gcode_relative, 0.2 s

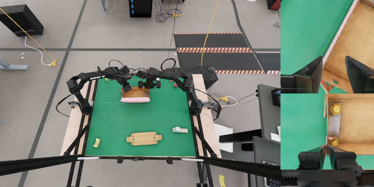R 185 -70 64, 0 1 -100, -2 100 1, 5. L 195 119 111, 11 -32 -94, -87 -49 6, 29. Camera -302 -5 1027, 41 1 -91, 1 -100 -1

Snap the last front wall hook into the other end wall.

T1 G91 G1 X0.0 Y0.0 Z0.0 A0.0 B0.0 C0.0 S0.0
T2 G91 G1 X-4.1 Y13.4 Z-1.4 A4.3 B3.6 C16.5 S33.2
